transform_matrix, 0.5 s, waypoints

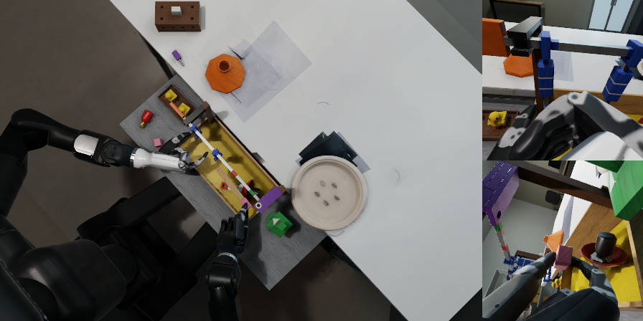R 434 -86 53, 76 65 -6, 15 -26 -95, 15, tips -10 89 177, -15 127 187, -23 87 125, -40 84 125, -57 84 116. L 429 131 72, 94 6 -33, 10 -99 9, 68, tips 21 81 171, 21 166 174, 26 104 118, 46 107 114, 62 108 107. Camera 437 -63 1102, 6 8 -100, 80 -61 0
right matrix: 0.632 0.152 0.760 0.434 -0.716 -0.260 0.648 -0.086 0.296 -0.954 -0.055 0.053; gripper: 0.015; thumb: -0.010 0.089 0.177; index: -0.015 0.127 0.187; middle: -0.023 0.087 0.125; ring: -0.040 0.084 0.125; little: -0.057 0.084 0.116
left matrix: 0.325 0.100 0.941 0.429 0.119 -0.991 0.064 0.131 0.938 0.091 -0.334 0.072; gripper: 0.068; thumb: 0.021 0.081 0.171; index: 0.021 0.166 0.174; middle: 0.026 0.104 0.118; ring: 0.046 0.107 0.114; little: 0.062 0.108 0.107

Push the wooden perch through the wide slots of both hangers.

right matrix: 0.635 0.168 0.754 0.456 -0.710 -0.258 0.655 -0.079 0.304 -0.951 -0.045 0.052; gripper: 0.000; thumb: -0.010 0.088 0.177
left matrix: 0.325 0.099 0.941 0.455 0.128 -0.990 0.061 0.131 0.937 0.101 -0.334 0.063; gripper: 0.074; thumb: 0.021 0.082 0.171; index: 0.021 0.167 0.174
